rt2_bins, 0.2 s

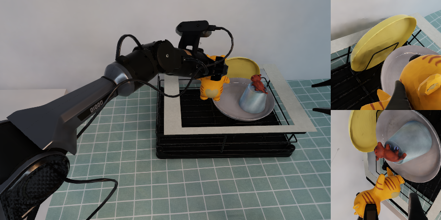R 317 -283 270, 63 41 -65, -71 -3 -70, 43. L 455 -82 254, 54 -66 -53, -62 -73 27, 55. Camera 19 34 577, 67 3 -74, 0 -100 -4

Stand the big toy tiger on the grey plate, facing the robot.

0 128 128 128 128 128 128 143 129 118 126 129 124 124 218
